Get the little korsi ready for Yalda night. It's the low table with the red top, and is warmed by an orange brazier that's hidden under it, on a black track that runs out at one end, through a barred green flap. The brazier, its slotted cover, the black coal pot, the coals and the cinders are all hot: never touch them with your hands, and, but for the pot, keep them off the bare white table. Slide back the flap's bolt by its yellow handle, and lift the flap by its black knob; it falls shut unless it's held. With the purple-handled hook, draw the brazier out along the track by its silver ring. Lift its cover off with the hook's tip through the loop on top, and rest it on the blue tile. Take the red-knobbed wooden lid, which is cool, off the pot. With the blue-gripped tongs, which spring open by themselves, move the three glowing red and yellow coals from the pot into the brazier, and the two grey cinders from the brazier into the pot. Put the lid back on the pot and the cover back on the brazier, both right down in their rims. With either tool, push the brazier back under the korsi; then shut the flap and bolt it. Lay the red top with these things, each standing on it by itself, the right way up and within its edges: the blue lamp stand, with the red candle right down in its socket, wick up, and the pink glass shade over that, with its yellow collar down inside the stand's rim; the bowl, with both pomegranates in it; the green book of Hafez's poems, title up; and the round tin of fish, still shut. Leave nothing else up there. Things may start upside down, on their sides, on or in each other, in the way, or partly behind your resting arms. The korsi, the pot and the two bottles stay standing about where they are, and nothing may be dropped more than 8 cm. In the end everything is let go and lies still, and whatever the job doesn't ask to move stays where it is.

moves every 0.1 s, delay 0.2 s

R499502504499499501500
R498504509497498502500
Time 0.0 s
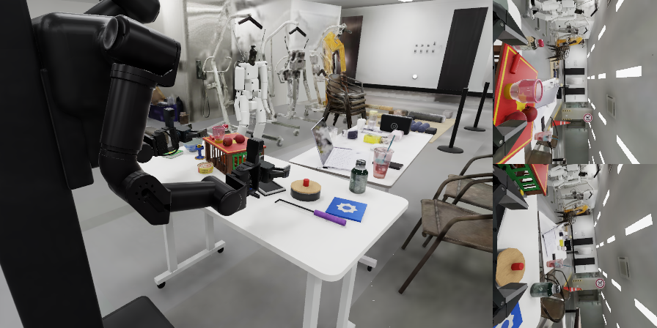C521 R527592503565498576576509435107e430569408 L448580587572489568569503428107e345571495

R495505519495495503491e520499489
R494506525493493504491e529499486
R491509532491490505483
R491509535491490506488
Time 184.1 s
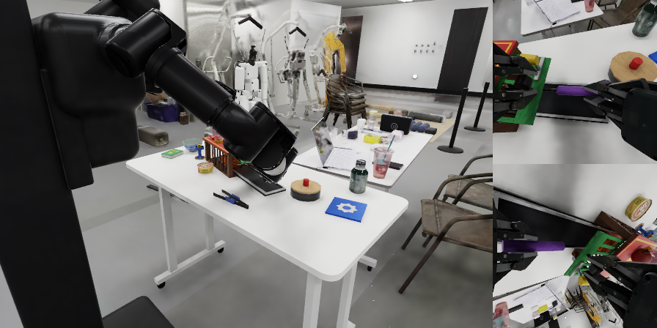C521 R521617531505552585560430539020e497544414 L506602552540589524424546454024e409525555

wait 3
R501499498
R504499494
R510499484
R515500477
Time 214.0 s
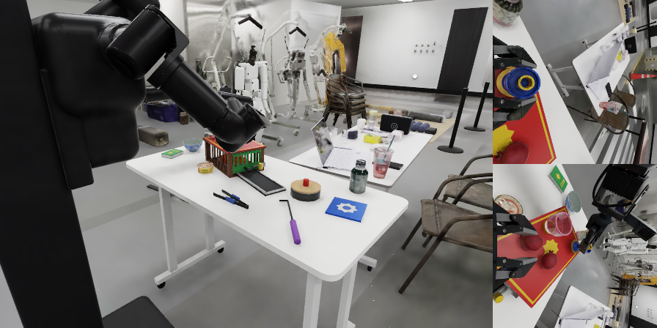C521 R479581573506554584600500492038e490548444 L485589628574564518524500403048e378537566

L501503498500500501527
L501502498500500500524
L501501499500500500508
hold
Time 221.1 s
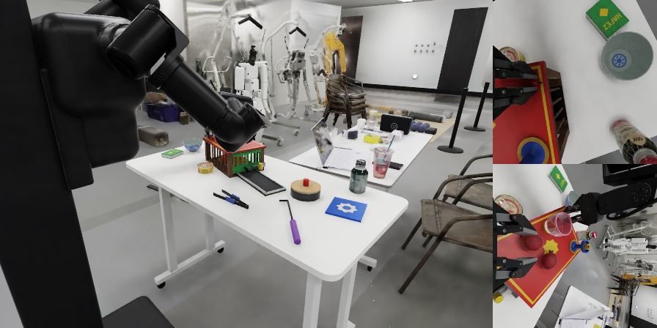C521 R479581573507554584600500492038e490548444 L454601615500600500594500533014e382525571

L502497499
L501493499
L500486500
L500480501
L500482502
L501487502
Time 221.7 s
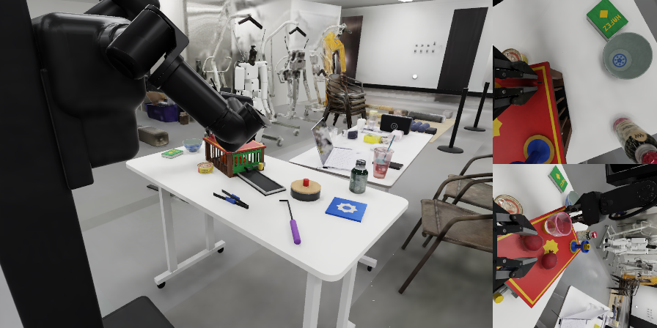C521 R479581573507554584600500492038e490548444 L454597614499600500595501532014e381524572

L499493502
L500496502e498494503
L499498502
L498498503
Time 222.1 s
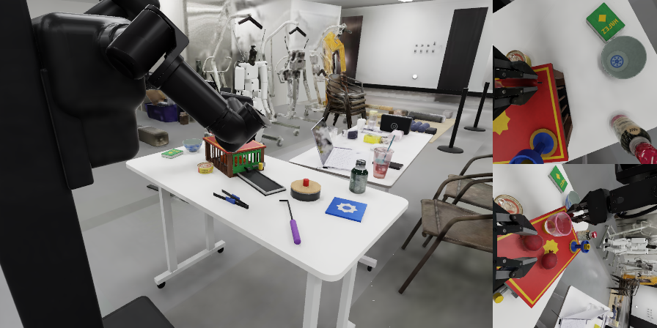C521 R479581573507554584600500492038e490548444 L455594614500600499595500532014e380523573

L499499502
hold
hold
hold
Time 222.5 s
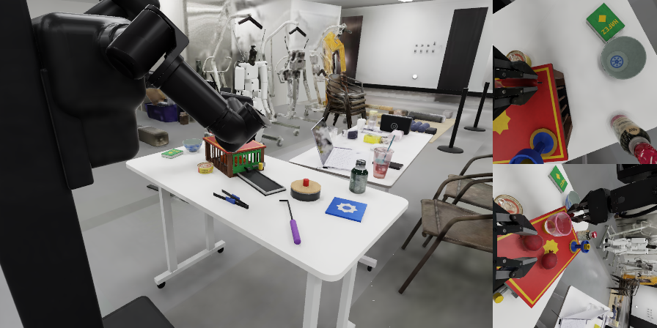C521 R479581573507554584600500492038e490548444 L455593615500600500595500532014e379522573

L500498501502501499490
L500498501504502499490
L501497501506505497490
L502496501509507496490
L501494501512509495490
L502494500513511494490
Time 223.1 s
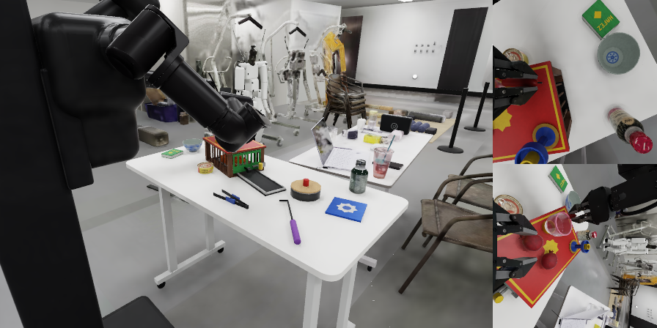C521 R479581573507554584600500492038e490548444 L455592616505600508596493527014e375522574

L502494500514511494490
L502493500514511495490e478494504
L502493499514512495490e478494503
L502492501515512494490
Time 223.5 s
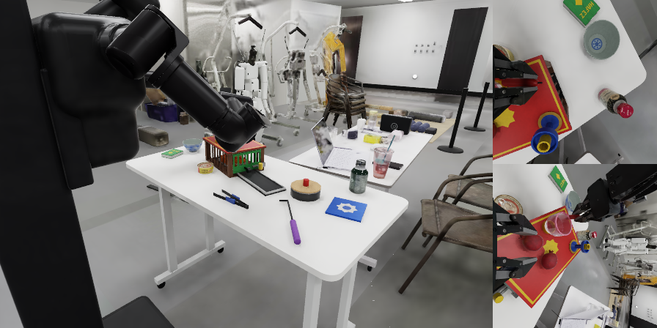C521 R479581573507554584600500492038e490548444 L457588617518594529598480507014e365521576

L502493500514511494490
L502495498513511494490
L502494499514511494490
L501494500514511494490
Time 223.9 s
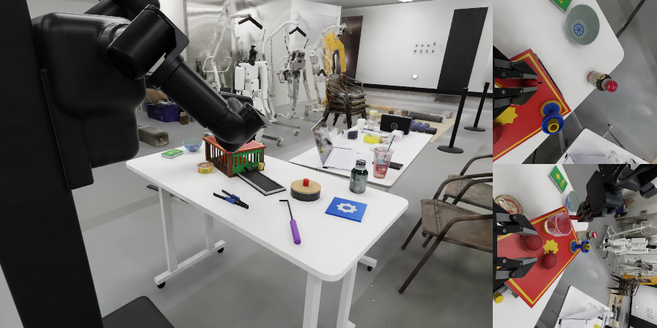C521 R479581573507554584600500492038e490548444 L459585618531586542595471489014e358520577

L502494498513512494490
L501494499514511495490
L501494499514511495490
L502495498513511494490
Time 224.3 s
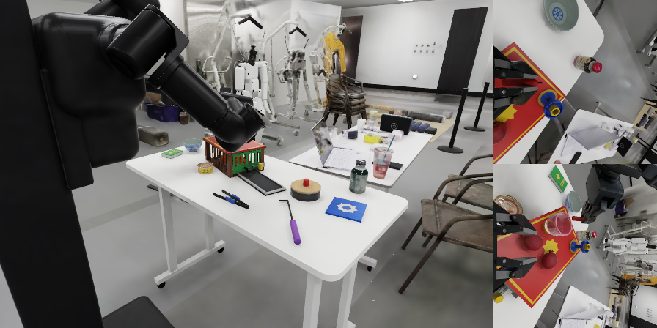C521 R479581573507554584600500492038e490548444 L460581619546572553589468467014e352520576

L501494499513511494490
L501495498514511494490
L501495499514511494490
L501496498513511495490
